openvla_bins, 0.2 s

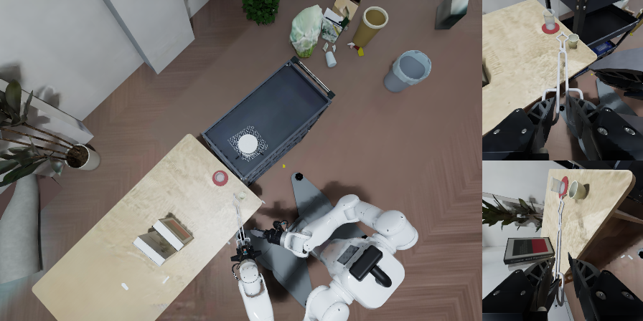R 65 359 1384, -86 -12 50, 48 19 86, 22. L 14 427 1377, -11 -36 93, 98 -20 4, 22. Camera 1544, 0 -17 -99

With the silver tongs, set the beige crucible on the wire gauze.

120 127 132 129 128 128 71 129 132 130 126 130 135 0
